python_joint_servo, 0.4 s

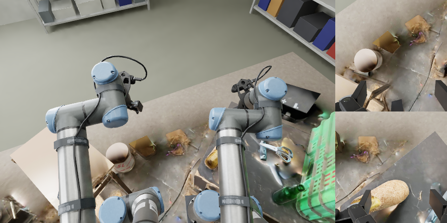R joints -99 -62 -114 -73 94 -28, 359 -373 352, 36 2 -93, 30 -95 10, 79. L joints -78 -65 -105 -87 85 25, 383 125 385, 23 -4 -97, -25 -97 -2, 88. Camera -120 -32 1081, 57 -2 -82, -6 -100 -2
right.servo_j([-1.724, -1.086, -1.998, -1.267, 1.647, -0.480])
right.gripper.move(0.079)
left.servo_j([-1.353, -1.130, -1.836, -1.525, 1.487, 0.439])
left.gripper.move(0.088)

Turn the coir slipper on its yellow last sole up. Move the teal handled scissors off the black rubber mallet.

right.servo_j([-2.044, -1.307, -1.980, -1.234, 1.749, -1.064])
right.gripper.move(0.070)
left.servo_j([-1.729, -1.262, -1.858, -1.481, 1.574, 0.259])
